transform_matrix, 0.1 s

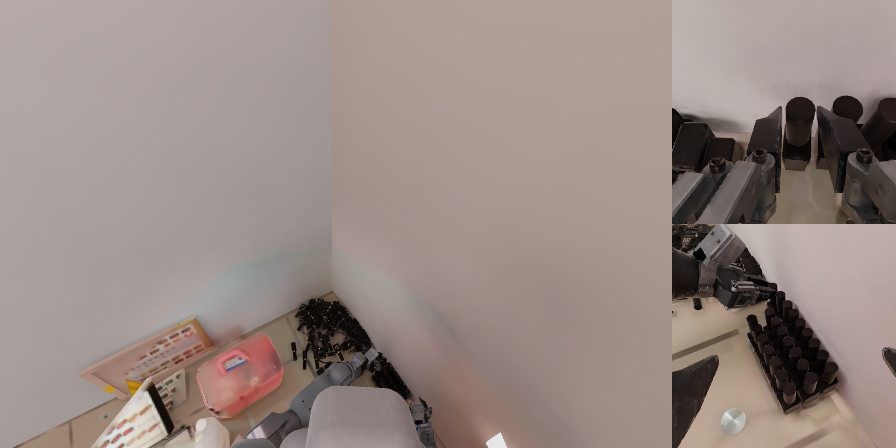R 297 -213 227, 80 11 -59, 15 -99 1, 101. L 512 -148 72, 52 -63 -58, -77 -63 0, 22. Camera -50 33 1539, 68 3 -73, 4 -100 0
right matrix: 0.577 0.150 0.803 0.297 0.099 -0.989 0.114 -0.213 0.811 0.013 -0.585 0.227; gripper: 0.101
left matrix: 0.366 -0.774 0.517 0.512 -0.452 -0.634 -0.628 -0.148 0.814 -0.004 -0.581 0.072; gripper: 0.022

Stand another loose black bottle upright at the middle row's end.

left matrix: 0.369 -0.775 0.513 0.508 -0.452 -0.632 -0.629 -0.145 0.812 0.000 -0.584 0.078; gripper: 0.030
